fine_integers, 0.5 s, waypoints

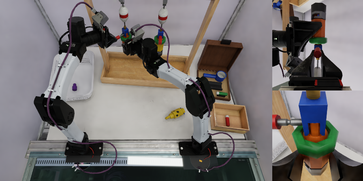R 494 71 294, 78 62 1, 62 -78 0, 44. L 448 125 369, 60 -76 -23, 78 62 -1, 16. Camera -180 3 948, 50 2 -87, 0 -100 -2
49424,7107,29387,-18207,-6351,-18468,4403,44850,12530,36859,7983,16678,-6461,1570

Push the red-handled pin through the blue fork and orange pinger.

48376,8549,29275,-17919,-6865,-18117,2963,46364,10529,37195,8077,16498,-6524,0
